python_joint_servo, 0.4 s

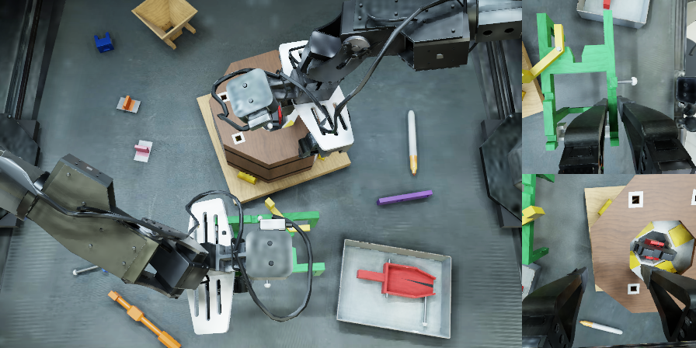R joints -7 5 13 7 58 -27, 20 -52 136, -8 24 -97, 95 32 0, 62. L joints -26 14 10 20 42 -43, -172 15 106, 2 -47 -88, -100 -7 1, 10. Camera -247 -8 722, 33 1 -94, 0 -100 0
right.servo_j([-0.115, 0.081, 0.229, 0.130, 1.016, -0.470])
right.gripper.move(0.062)
left.servo_j([-0.454, 0.252, 0.181, 0.350, 0.726, -0.750])
left.gripper.move(0.010)

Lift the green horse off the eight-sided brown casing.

right.servo_j([-0.106, 0.063, 0.229, 0.134, 1.013, -0.473])
left.servo_j([-0.465, 0.298, 0.217, 0.386, 0.657, -0.794])
left.gripper.move(0.000)
